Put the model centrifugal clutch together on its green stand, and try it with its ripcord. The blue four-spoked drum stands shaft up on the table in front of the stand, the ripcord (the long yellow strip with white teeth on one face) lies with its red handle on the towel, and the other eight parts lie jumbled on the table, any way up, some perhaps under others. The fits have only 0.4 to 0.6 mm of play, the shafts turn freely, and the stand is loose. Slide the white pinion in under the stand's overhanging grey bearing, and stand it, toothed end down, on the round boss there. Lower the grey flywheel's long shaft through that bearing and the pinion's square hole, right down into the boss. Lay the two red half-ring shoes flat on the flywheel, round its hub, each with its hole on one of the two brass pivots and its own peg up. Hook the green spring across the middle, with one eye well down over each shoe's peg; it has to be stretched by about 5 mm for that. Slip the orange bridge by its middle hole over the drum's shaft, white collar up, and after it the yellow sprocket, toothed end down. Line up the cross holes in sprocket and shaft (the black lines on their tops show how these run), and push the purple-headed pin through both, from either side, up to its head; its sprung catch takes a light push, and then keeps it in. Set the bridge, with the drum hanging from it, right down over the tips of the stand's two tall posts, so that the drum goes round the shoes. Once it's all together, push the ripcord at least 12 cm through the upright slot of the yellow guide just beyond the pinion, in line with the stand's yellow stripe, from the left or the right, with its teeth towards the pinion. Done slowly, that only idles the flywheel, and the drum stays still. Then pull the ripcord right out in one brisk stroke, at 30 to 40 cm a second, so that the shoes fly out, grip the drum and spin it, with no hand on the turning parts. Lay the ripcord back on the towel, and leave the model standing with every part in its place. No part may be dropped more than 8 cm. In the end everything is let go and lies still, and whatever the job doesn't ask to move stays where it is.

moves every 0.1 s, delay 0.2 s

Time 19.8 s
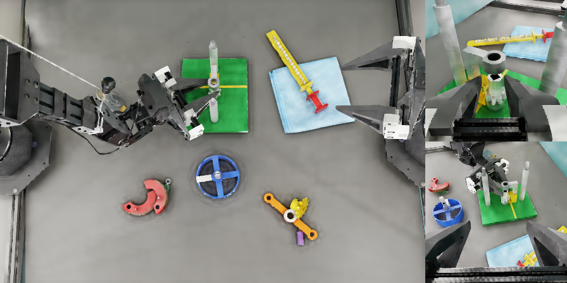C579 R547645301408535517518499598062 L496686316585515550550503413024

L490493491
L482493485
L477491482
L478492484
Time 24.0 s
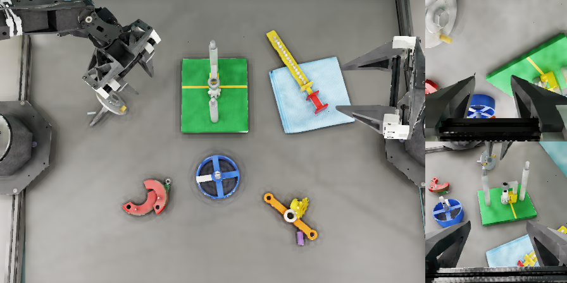C579 R547645301408535517518499598062 L458680315519596478562506578040

L482501507479480546500
L482501507482483548500
L482501506484486549500
L484503504488491543505
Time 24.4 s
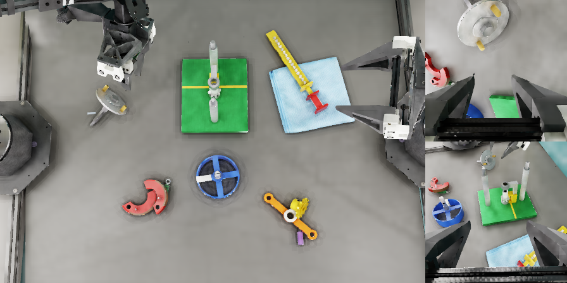C579 R547645301408535517518499598062 L450680316475583450517555582041

L486505501490494536505
L488507497494497524500
L489506494495499515500
L495503498498499507500
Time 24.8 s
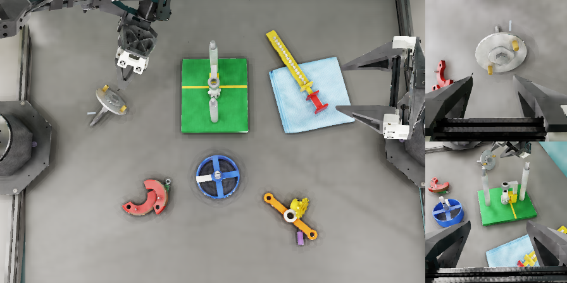C579 R547645301408535517518499598062 L445682315449559437482565574046

L499500502499499503500
L500499502
L500499502
L500499502
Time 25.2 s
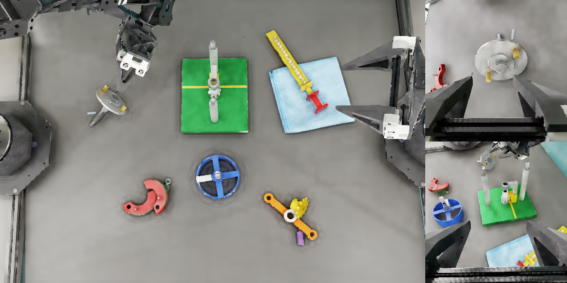C579 R547645301408535517518499598062 L444683315448557436480564574046

L500499502
L500499502
L501499502
hold
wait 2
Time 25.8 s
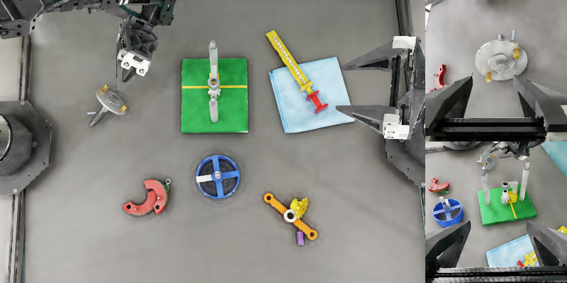C579 R547645301408535517518499598062 L444683315447555436479565573046

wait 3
L499503498500501500500
L498505497
L496508495499502500490
L495510494499502500490
L494511492499502500489
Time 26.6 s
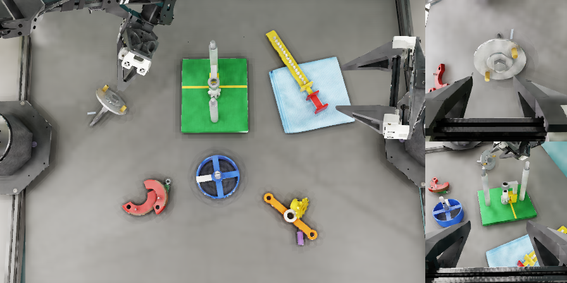C579 R547645301408535517518499598062 L444683316447556436479564574044

L493512491499502500494
L492512489
L492512488499502499500
L493511488
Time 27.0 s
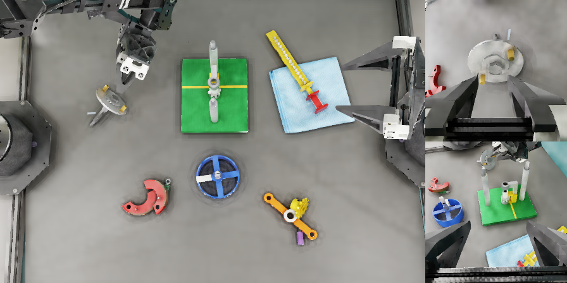C579 R547645301408535517518499598062 L442687314447556436479564574032

L493509489
L495506491
L496505492
L497503494
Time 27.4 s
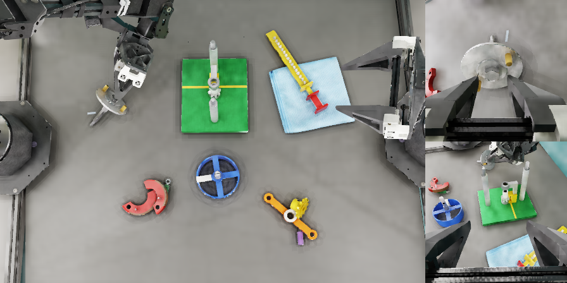C579 R547645301408535517518499598062 L441690312447556436479564574032

L497501495
L497500495
L498500495
L498500495
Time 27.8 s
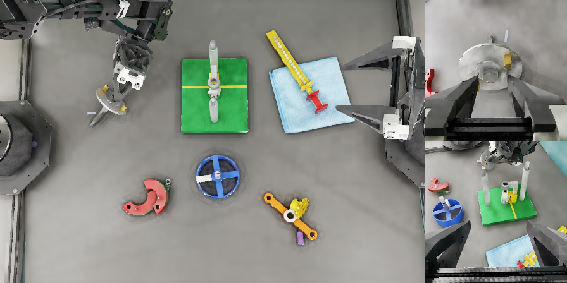C579 R547645301408535517518499598062 L440691311447556436479564574032

L498500496
L499499497
L499499498
hold
hold
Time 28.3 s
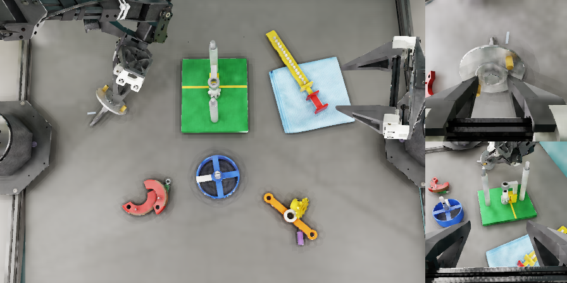C579 R547645301408535517518499598062 L439691310446555436480565573032

hold
hold
L501499500501500500469
L500500500501500500469
L500500500500500500483
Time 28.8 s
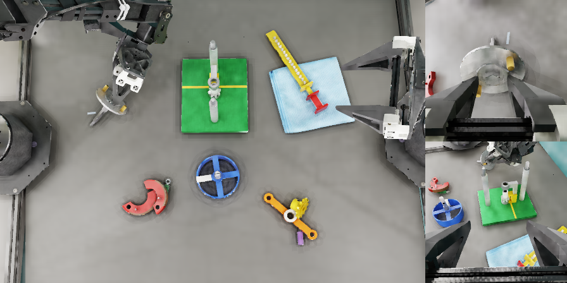C579 R547645301408535517518499598062 L439691310446555436480565573025

L500500501500500500484
L500500500500500500484
L500500501500500500484
L502493501501500500490
L504485502501500499490
L504476503
L504472502
L502476501
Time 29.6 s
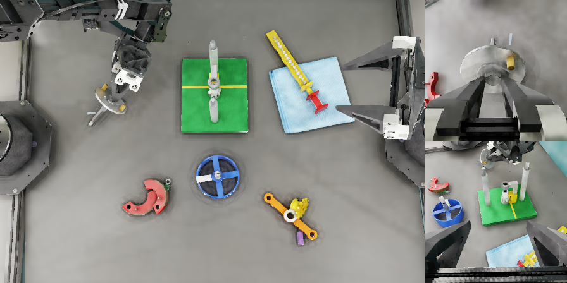C579 R547645301408535517518499598062 L440688310446556437481565574017

L502481501
L500491500
L500497500500499501490
hold
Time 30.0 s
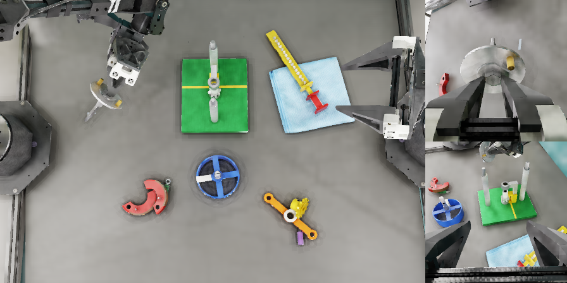C579 R547645301408535517518499598062 L440682310446556437482565574017

hold
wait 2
L507497501501502495490
L514493503503506490490
L531483504505513477490
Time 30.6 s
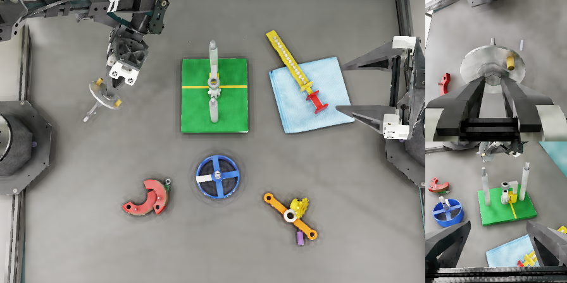C579 R547645301408535517518499598062 L440681310447556437481565574017

L543475505507518469490
L557466505509523461490
L564460505510526458490
L569456505510528458490
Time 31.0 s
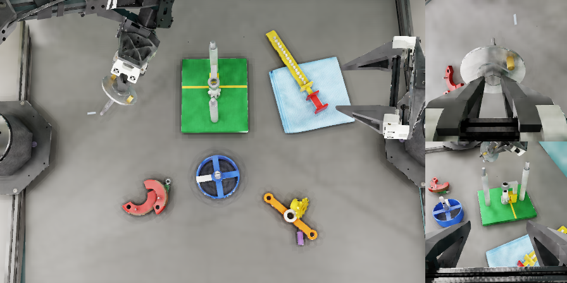C579 R547645301408535517518499598062 L450676312454572448510562578017

L570454506510528459490
L570459505510527462490
L569464506510526465490
L558471505509522471490
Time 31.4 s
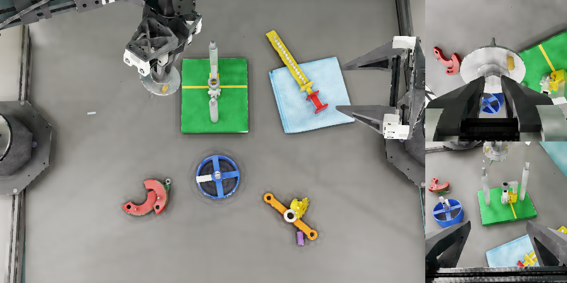C579 R547645301408535517518499598062 L473663314481593468560537571017

L548478504509518477490
L529492503506512486490
L516502501503507493490
L510500502502503495490
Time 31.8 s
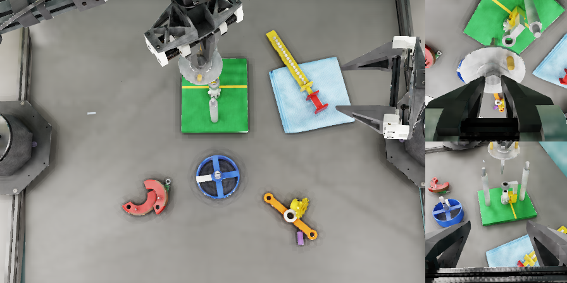C579 R547645301408535517518499598062 L491653315506598480584506553017

L509494503502502495490
L507494502502502496490
L506494502502501496490
L506495502502501497490
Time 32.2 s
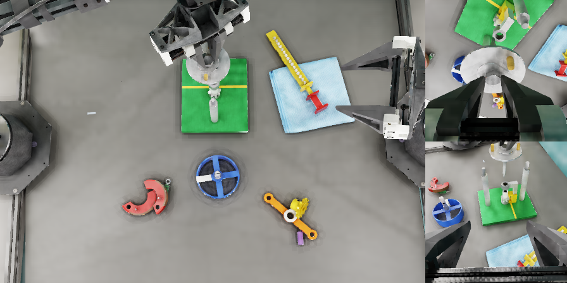C579 R547645301408535517518499598062 L493653315508598481585504552017

L505495501502501497490
L505494502502501497490
L505495502501501497490
L504496501501501497490
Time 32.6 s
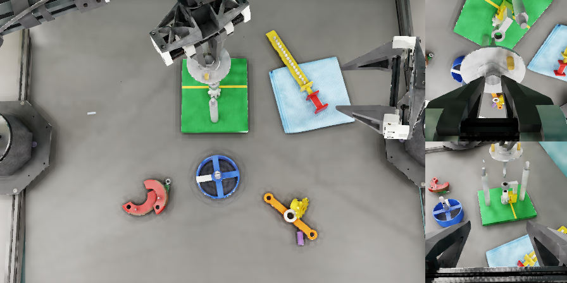C579 R547645301408535517518499598062 L493653315508598481585503552017

L503497501
L502497500
L500498500
L500498500
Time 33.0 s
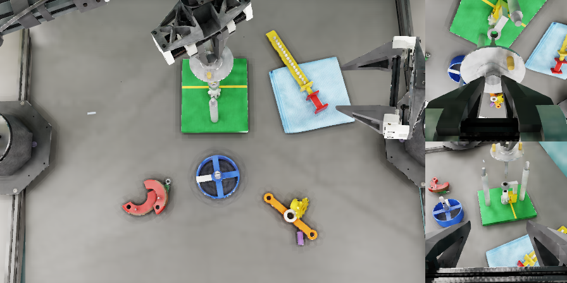C579 R547645301408535517518499598062 L494652316510598482586501552017

L500498500
hold
hold
hold
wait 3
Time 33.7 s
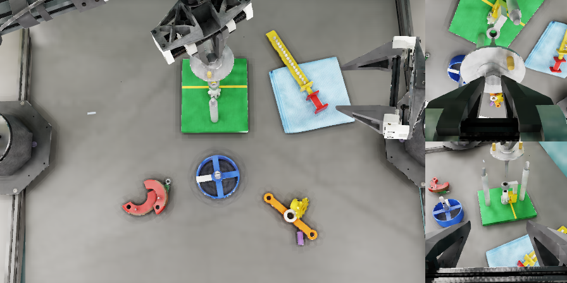C579 R547645301408535517518499598062 L494652316511598483586500551017

hold
L500502500500501500490
L500503499
L500507498500502500490
L499511498
L499512498
L499511497
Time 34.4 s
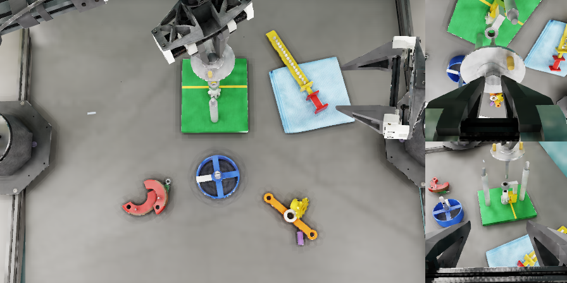C579 R547645301408535517518499598062 L495652316512598483587498550017

L498509497
L498508498
L498506498
L498505497
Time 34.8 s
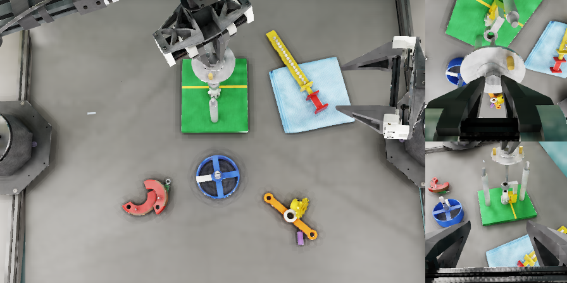C579 R547645301408535517518499598062 L495654316512598483587498550017

L498505497
L498504498
L499502499
L499502499
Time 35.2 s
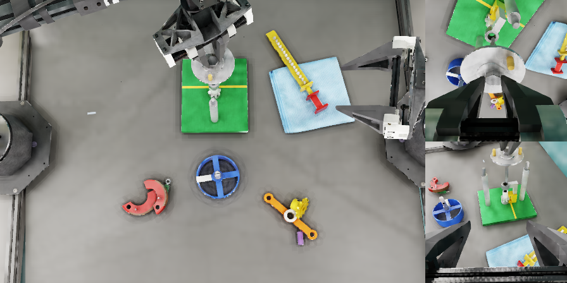C579 R547645301408535517518499598062 L495655316512598483587498550017

L499502499
hold
hold
hold
hold
